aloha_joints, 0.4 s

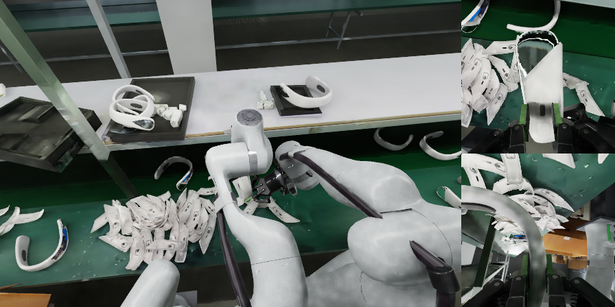R joints 23 -14 -20 -152 58 118 38, 368 -75 236, -10 79 -61, -96 -24 -16, 20. L joints 60 -70 -66 -116 -60 93 -7, 442 -48 365, 25 5 -97, 18 -98 0, 32. Camera -81 21 1073, 64 -4 -76, -10 -99 -3
[1.039, -1.229, -1.153, -2.031, -1.039, 1.621, -0.116, 0.36, 0.410, -0.240, -0.346, -2.650, 1.007, 2.060, 0.655, 0.23]

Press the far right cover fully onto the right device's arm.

[1.018, -1.190, -1.077, -2.021, -1.036, 1.564, -0.085, 0.36, 0.368, -0.204, -0.335, -2.604, 0.804, 2.190, 0.611, 0.00]
